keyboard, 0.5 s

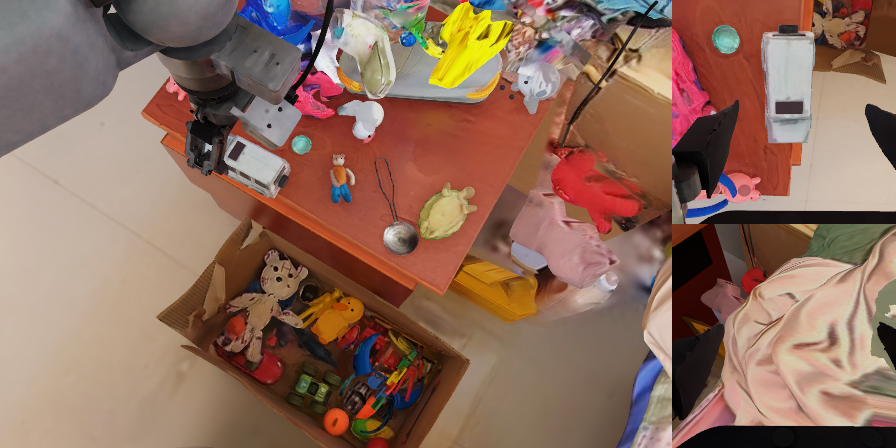R 555 535 -48, -7 59 81, 100 -2 10, 92. L -112 641 276, 1 100 0, -50 0 -87, 79. Camera 1254, 0 96 27, 100 0 0

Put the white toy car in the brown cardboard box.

L> d4 f5 w2 x2
